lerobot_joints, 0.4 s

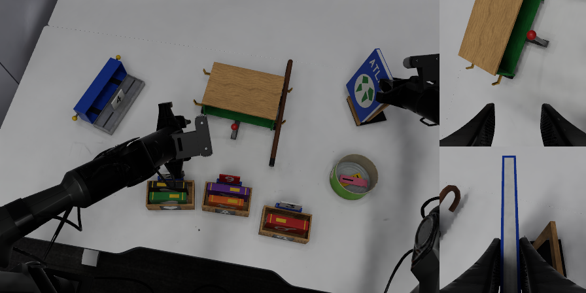R joints -13 121 -98 51 43 -61, 561 -318 183, 66 40 -63, 39 -91 -17, 12. L joints -40 87 -62 29 34 17, 349 92 206, 62 -19 -76, -77 -30 -56, 37. Camera 30 -37 944, 38 7 -92, 19 -98 0
{"right_j1.pos": -13.4, "right_j2.pos": 120.6, "right_j3.pos": -98.2, "right_j4.pos": 50.9, "right_j5.pos": 43.1, "right_j6.pos": -61.4, "right_grip.pos": 12, "left_j1.pos": -40.0, "left_j2.pos": 87.1, "left_j3.pos": -62.2, "left_j4.pos": 28.9, "left_j5.pos": 34.0, "left_j6.pos": 17.4, "left_grip.pos": 38}

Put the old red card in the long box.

{"right_j1.pos": -13.6, "right_j2.pos": 120.8, "right_j3.pos": -98.5, "right_j4.pos": 51.6, "right_j5.pos": 43.4, "right_j6.pos": -61.6, "right_grip.pos": 0, "left_j1.pos": -41.9, "left_j2.pos": 97.5, "left_j3.pos": -74.7, "left_j4.pos": 12.2, "left_j5.pos": 54.0, "left_j6.pos": 31.7, "left_grip.pos": 38}
